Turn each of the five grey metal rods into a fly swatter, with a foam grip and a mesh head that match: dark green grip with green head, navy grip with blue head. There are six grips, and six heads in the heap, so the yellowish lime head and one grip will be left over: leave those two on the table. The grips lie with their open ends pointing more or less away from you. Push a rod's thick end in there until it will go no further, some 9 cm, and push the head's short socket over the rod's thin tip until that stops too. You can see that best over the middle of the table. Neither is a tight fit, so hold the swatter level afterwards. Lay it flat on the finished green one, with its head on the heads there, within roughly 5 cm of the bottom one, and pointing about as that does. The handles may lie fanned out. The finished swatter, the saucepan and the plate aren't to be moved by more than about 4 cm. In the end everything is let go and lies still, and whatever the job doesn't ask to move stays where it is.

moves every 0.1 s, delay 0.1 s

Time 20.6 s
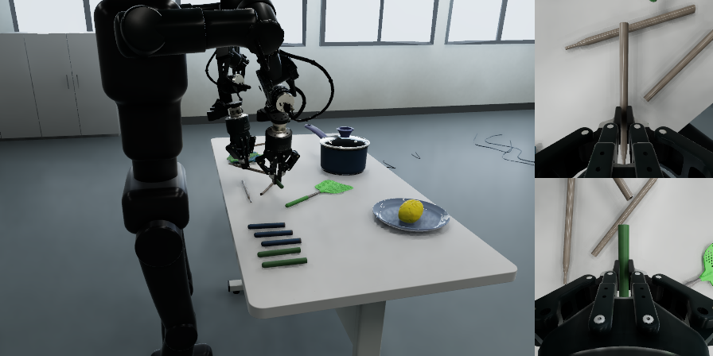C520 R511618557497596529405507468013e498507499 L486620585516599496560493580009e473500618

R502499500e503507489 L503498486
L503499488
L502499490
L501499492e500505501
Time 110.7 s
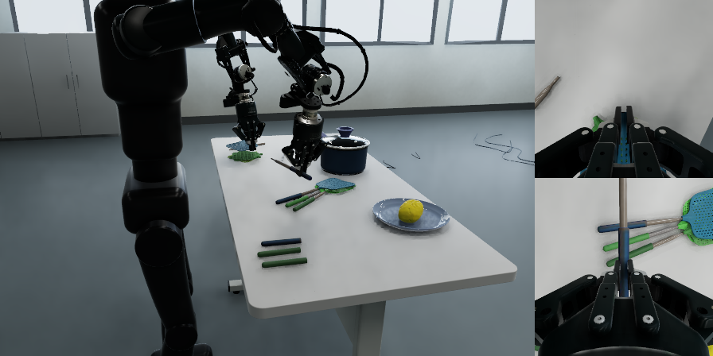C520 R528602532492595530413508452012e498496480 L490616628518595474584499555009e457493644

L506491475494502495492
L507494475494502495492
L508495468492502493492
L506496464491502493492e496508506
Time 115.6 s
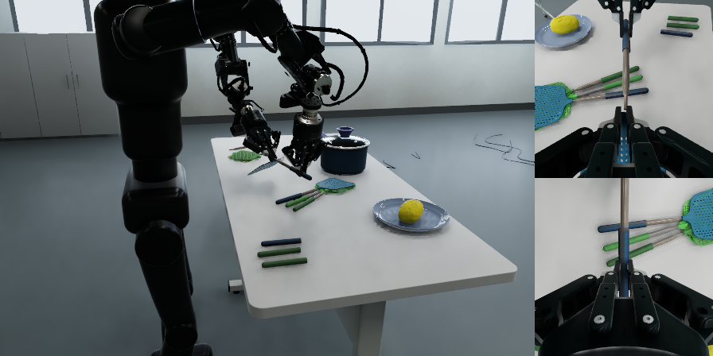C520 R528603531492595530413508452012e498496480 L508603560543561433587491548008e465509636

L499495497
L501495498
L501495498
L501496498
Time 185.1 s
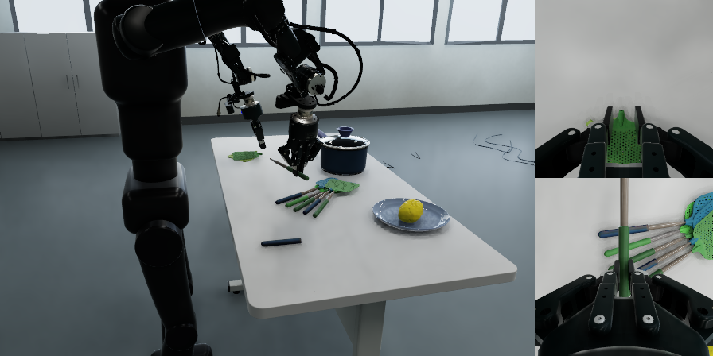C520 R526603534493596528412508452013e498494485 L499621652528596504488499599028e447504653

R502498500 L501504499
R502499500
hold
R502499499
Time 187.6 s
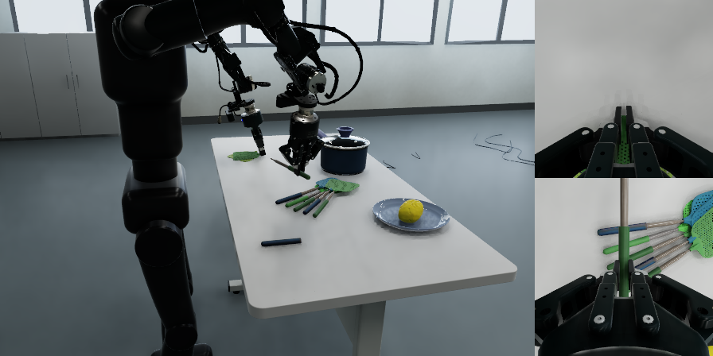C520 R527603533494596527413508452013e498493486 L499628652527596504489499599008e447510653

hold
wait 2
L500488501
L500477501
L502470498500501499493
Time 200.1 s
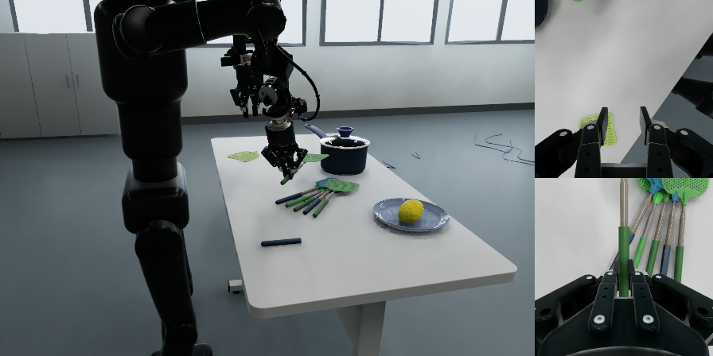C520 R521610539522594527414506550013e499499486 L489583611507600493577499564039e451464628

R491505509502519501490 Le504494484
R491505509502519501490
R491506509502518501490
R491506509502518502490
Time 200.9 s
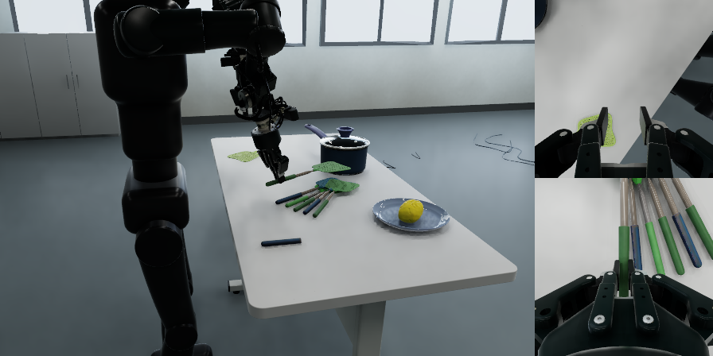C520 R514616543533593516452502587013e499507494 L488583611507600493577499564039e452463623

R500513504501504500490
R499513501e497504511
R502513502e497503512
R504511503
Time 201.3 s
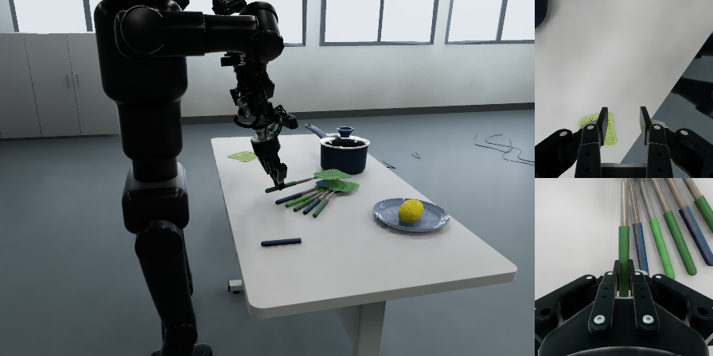C520 R515621544533593516455501589013e498510498 L488583611507600493577500564039e452462622

R501509502
R500508500
R501507501 Le502498494
R503506502 Le502498493
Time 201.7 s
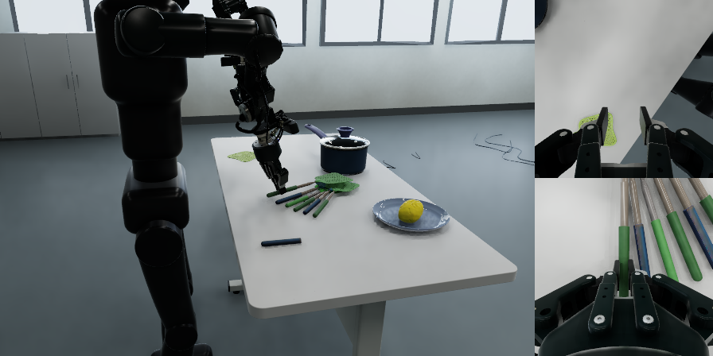C520 R516625544533593516455501589013e497513500 L488583611507599492577500564039e452462622

R502505502
R502504502
R502504502
R502502501
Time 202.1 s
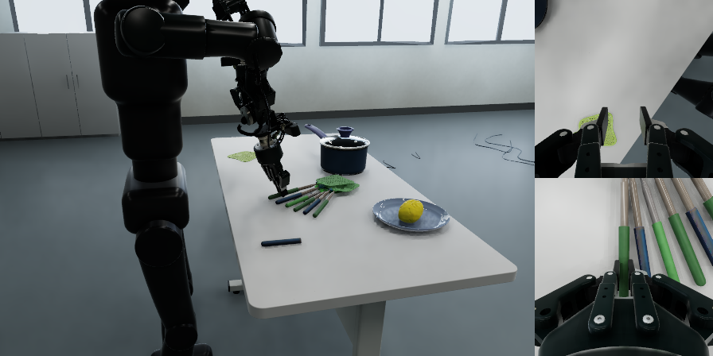C520 R517626545533593516455501589013e497514501 L488583611507600493577500564039e453462620

hold
hold
hold
hold
R500500500500500500514
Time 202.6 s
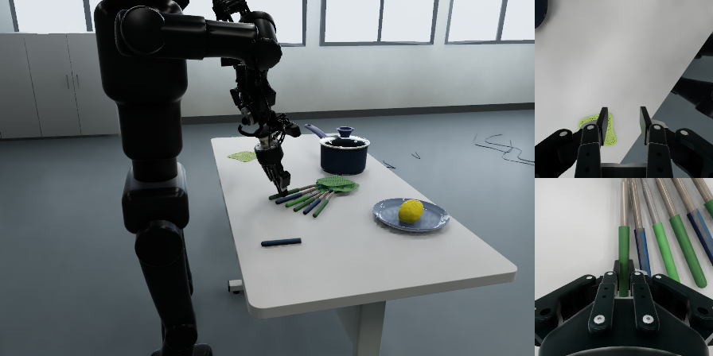C520 R517626545533593516455501589013e497515501 L488583611507600493577500564039e453462620

R500500500500500500507
hold
hold
hold
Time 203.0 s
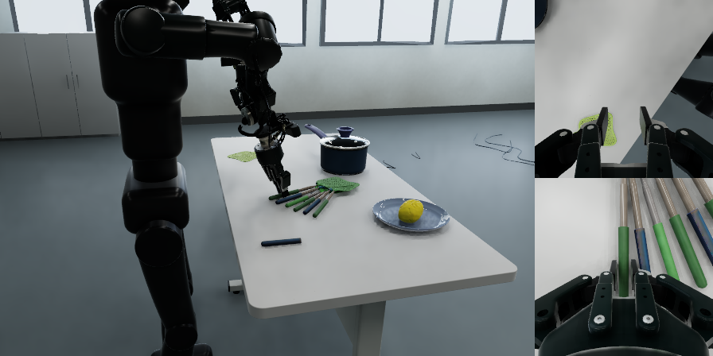C520 R517626545533593516455501589020e497514501 L488583611507600493577500564039e453462620

hold
R500485500
R500470500
R503457495500500500521
R504453488500500500521
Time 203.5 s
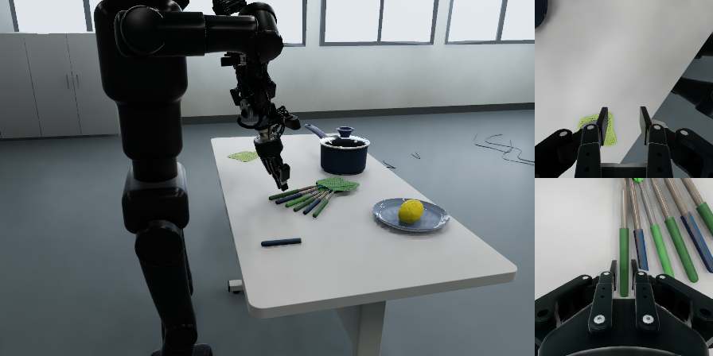C520 R516619545532593516454501589024e498508499 L488583611507600493577500564039e453462620

R508453474501501499513
R509456463e493449472
R509459456e487448471
R511459456
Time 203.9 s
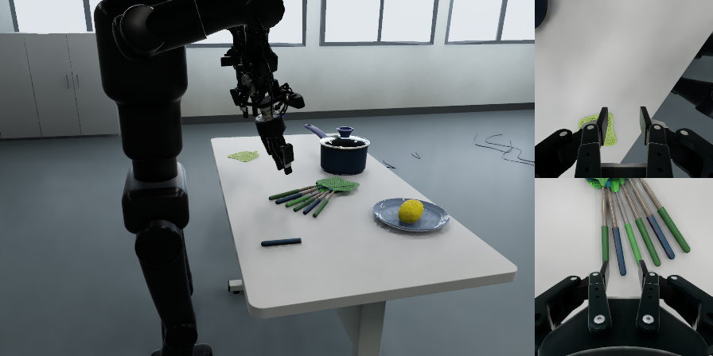C520 R517602533532594516455500589040e496491488 L488583611507600493577500564039e453462620

R509460457
R508461457
R507468466
R506476475e480480478
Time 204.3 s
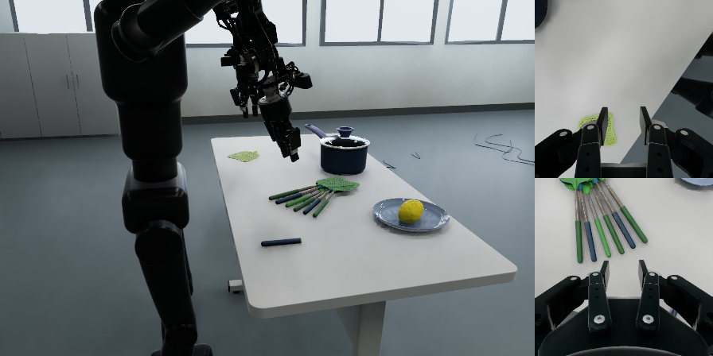C520 R520587515532593516454501589040e489476472 L488583611507600493577500564039e453462620

R503487488e488487492
R502494498
R500498501
hold
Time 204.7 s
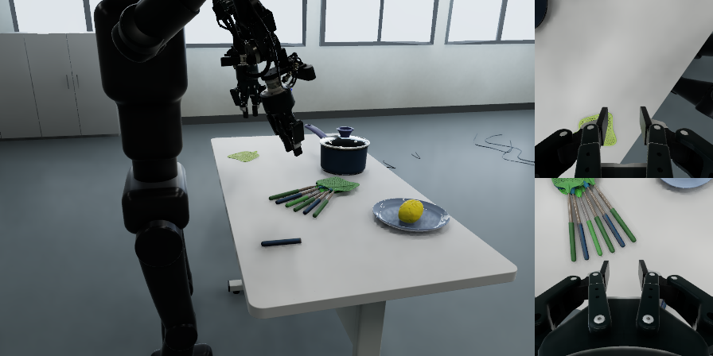C520 R522583510533593516455501589040e485472468 L488583611507600493577500564039e453462620

hold
hold
hold
hold
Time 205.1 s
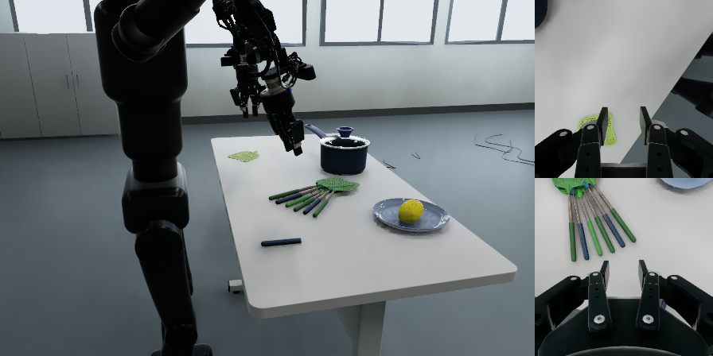C520 R522583510533593516455501589040e485472468 L488583611507600493577500564039e453462620

hold
hold
hold
hold
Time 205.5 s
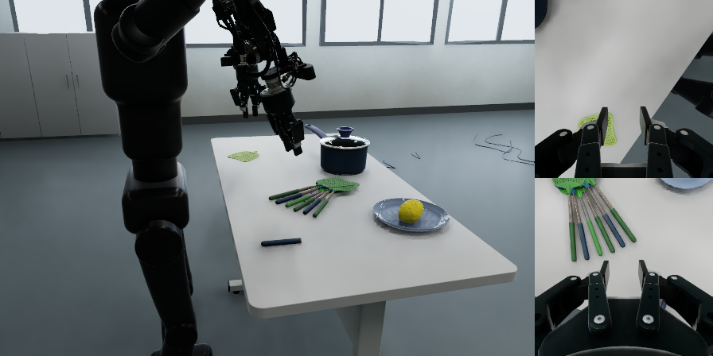C520 R521583510533593516455501589040e485472468 L488583611507600493577500564039e453462620

hold
hold
hold
hold
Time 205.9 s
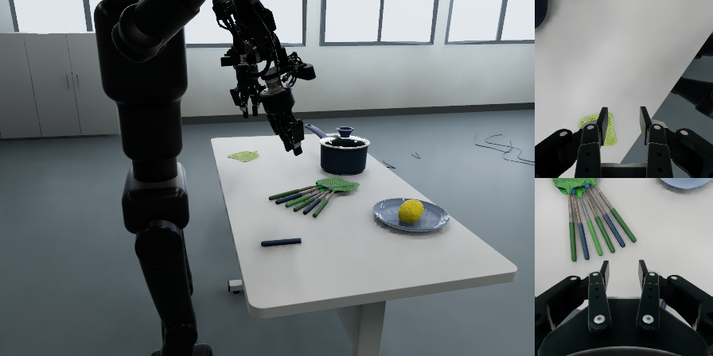C520 R521583510533593516455501589040e485472468 L488583611507600493577500564039e453462620

done
